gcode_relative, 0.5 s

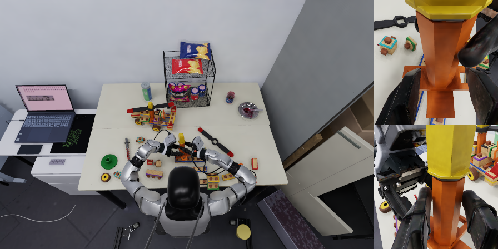R 308 5 209, 46 86 -22, 84 -50 -21, 28. L 297 21 171, 8 -87 -48, -93 -24 29, 45. Camera -157 8 1169, 53 -2 -85, -1 -100 2

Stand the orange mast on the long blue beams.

T1 G91 G1 X0.0 Y0.0 Z0.0 A0.0 B0.0 C0.0 S0.0
T2 G91 G1 X0.5 Y0.3 Z0.9 A-0.3 B-0.2 C-0.1 S0.0
